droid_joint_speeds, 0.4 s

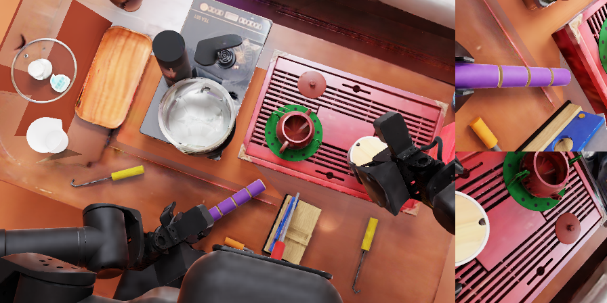R joints -44 -66 82 -109 -65 35 -4, 397 -228 126, 35 35 -87, 71 -71 0, 104. L joints -1 58 -75 -122 43 26 29, 170 101 36, 40 -41 -82, -73 -69 -1, 29. Camera 156 37 1252, 15 3 -99, 21 -98 0

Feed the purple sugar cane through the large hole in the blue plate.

[0.00, 0.00, 0.00, 0.00, 0.00, 0.00, 0.00, 0.02, -0.27, 0.10, -0.16, -0.02, -0.51, 0.09, -0.50, 1.00]
